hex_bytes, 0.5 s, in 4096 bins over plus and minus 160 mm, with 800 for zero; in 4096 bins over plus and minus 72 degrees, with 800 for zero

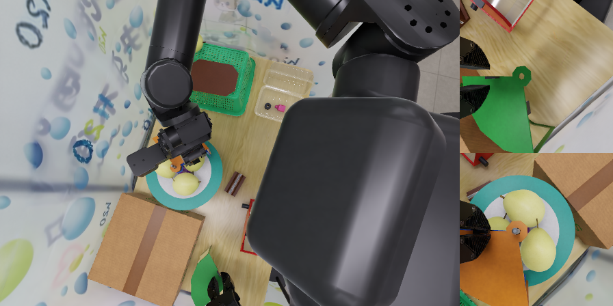R -117 685 96, -14 99 -7, -51 -1 86, 5. L -32 801 -273, -14 96 24, -87 0 -50, 21. Camera 973, 0 99 16, 100 0 0

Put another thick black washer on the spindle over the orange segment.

7F180285F80A802800CAE800800800800800800CF8
